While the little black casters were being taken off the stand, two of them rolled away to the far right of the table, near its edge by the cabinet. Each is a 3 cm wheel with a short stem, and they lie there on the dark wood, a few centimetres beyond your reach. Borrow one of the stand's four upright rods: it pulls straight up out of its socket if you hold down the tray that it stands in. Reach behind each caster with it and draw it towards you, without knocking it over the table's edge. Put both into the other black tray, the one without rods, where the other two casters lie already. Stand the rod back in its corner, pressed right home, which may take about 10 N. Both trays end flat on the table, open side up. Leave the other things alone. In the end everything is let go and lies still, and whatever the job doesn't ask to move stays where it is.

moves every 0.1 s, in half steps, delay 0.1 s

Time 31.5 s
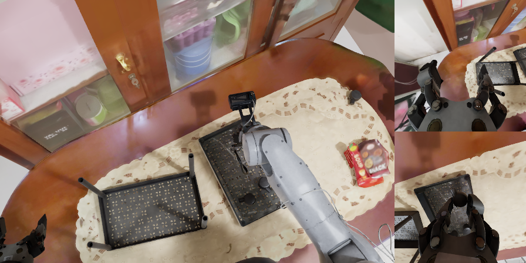C573 R536788340492590543598499521032e584735248 L406731271481556581598502521089e454730159

R480516484e498500499
R493508491e504498506
hold
hold
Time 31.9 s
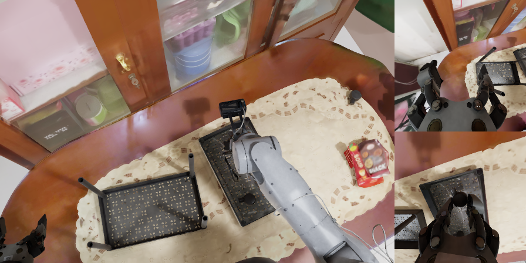C573 R529791335491590542598499522032e582735247 L406731271481556581598502521089e454730159

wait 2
R499514502
R499528502
R498540499
R496544499
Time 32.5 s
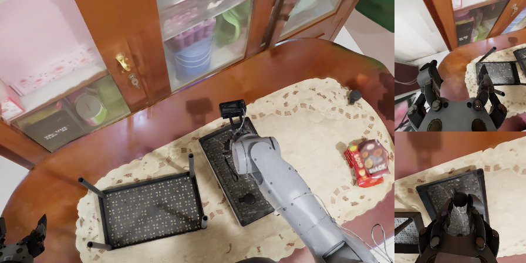C573 R530794336491590543598499521032e582735247 L406731271482556581598502521089e454730159

R497532497
R499520497
R498510499498500499516
R498508499498500499516
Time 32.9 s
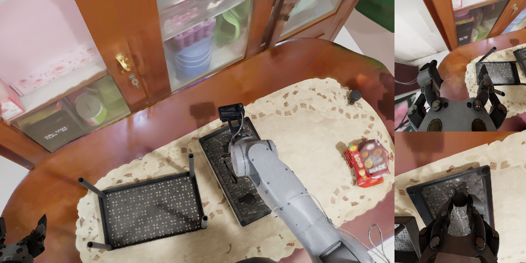C573 R529800336492590542598499521032e581736246 L406731271482556581598502521089e454730159

R497502501500498500514
hold
hold
hold
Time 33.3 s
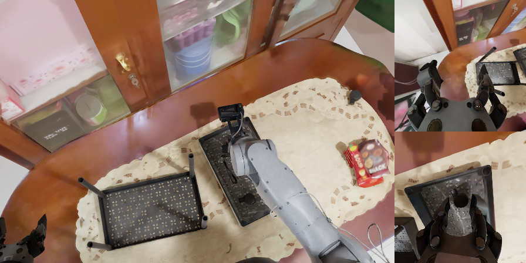C573 R529801336492590542598499522047e581735247 L406731271482556581598502521089e454730159

hold
R500478500
R500456500
R509432505502502501500
R516418508502504501500
R551434523502512501500
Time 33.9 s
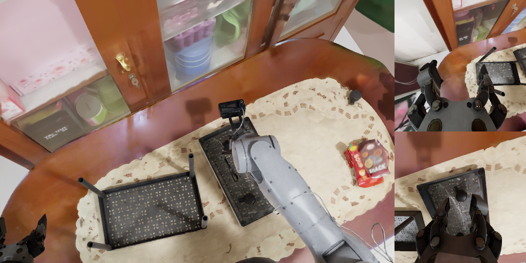C573 R530791336491591541598499522047e583735248 L406731271482556581598502521089e454730159

R583456536504520499500
R611482545503526499507
R622496544503528499507
R632500548503530499508
